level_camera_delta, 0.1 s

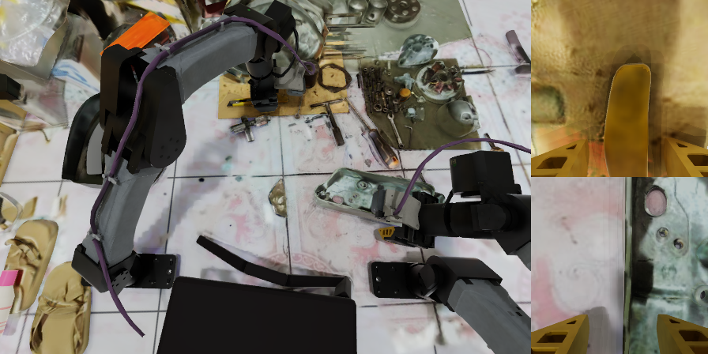R 248 517 61, -43 90 11, 26 1 97, 40. L -5 548 395, 11 98 14, 3 13 -99, 45. Camera 570, -2 96 29, 100 2 0

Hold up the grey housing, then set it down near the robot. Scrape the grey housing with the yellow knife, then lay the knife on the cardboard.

R504501500499500497501 L502498499499500498501
